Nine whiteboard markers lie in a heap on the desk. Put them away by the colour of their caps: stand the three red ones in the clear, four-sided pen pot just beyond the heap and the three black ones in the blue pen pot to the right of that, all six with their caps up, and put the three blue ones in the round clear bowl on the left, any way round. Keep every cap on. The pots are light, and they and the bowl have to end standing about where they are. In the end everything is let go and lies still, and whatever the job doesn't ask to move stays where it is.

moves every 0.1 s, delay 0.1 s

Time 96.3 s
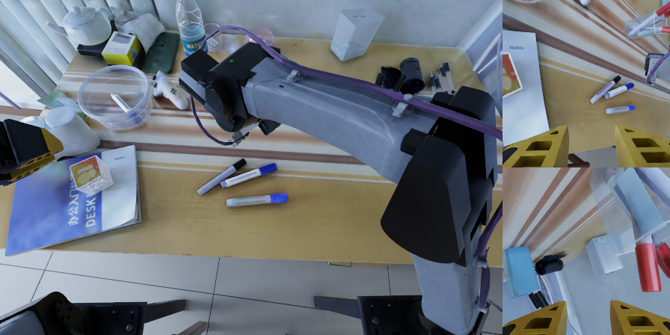C563 R520606345548560564445464575026 L431587302550571549576436514029

R528468461500537546500 L533520513502523523500
R528469460499536546500 L544525514501529527500
R530475459497535546500 L547528516502533529500
R531479459495535545500 L550528517502536530500
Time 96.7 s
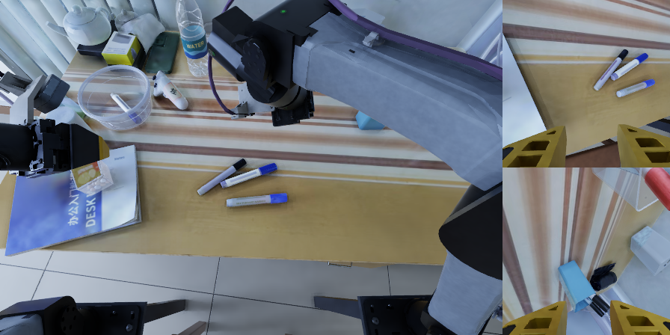C563 R530598335534581548499450586026 L449595303548583529588455485031

R529479461495534546500 L550523519505538529500
R525478463496534547500 L550522519505539529500
R522477464496533547500 L550523516505541529500
R520476467497532548500 L549525514503542529500
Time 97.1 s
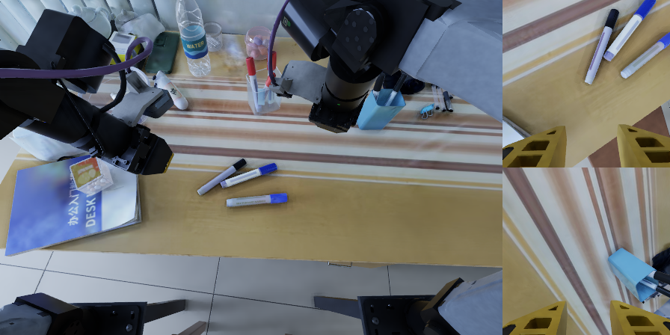C563 R543594325513594533547465581026 L470603307534594511581478446031

R519476468498531548500 L546527510501542530500
R519477468497530548500 L545529508500541530500
R517476468498529548500 L544530507500540529500
R516475470498528547500 L544532508500532523500
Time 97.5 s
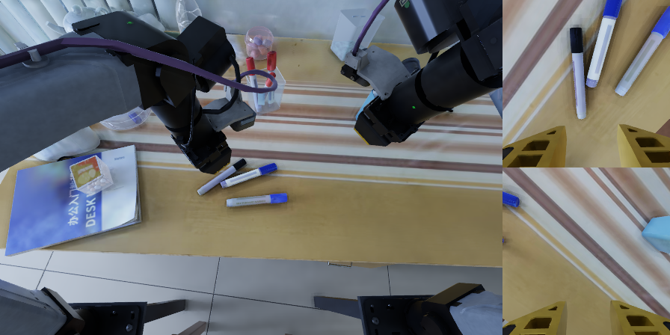C563 R556590315484594530581495558026 L491611312513599503553495416031

R516475470499527546500 L544534509501524518500
R516477474501524541500 L526531508500512512500
R516479476502521536500 L512528506499504508500
R512484483503515525500 L499518503499500506500
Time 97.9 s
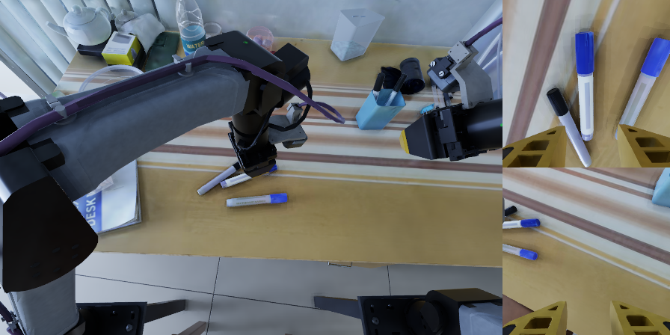C563 R566587308464586536592525532026 L505620314504600501537499407031

R510489489503511515500 L496510504500500504500
R501491491502505509500 L497507504500500504500
R496492493502502507500 L497507504501500504500
R493491493503500506500 L496507505501500504500
